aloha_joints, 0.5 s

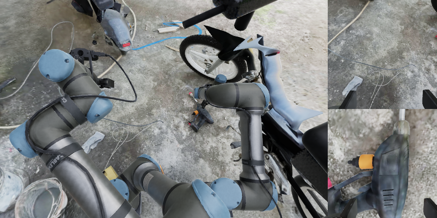R joints -91 -156 -75 -45 98 -31, 702 -335 130, -8 14 -99, 48 -86 -16, 87. L joints -45 -53 -109 -84 71 41, 377 279 811, 52 2 -86, -2 -100 -3, 88. Camera -97 18 1385, 53 0 -85, -2 -100 -1
[-0.792, -0.925, -1.904, -1.474, 1.244, 0.723, 1.00, -1.595, -2.730, -1.309, -0.786, 1.710, -0.545, 0.99]

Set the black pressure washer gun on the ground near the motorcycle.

[-0.792, -0.925, -1.904, -1.474, 1.244, 0.723, 1.00, -1.599, -2.662, -1.331, -0.831, 1.709, -0.550, 1.00]
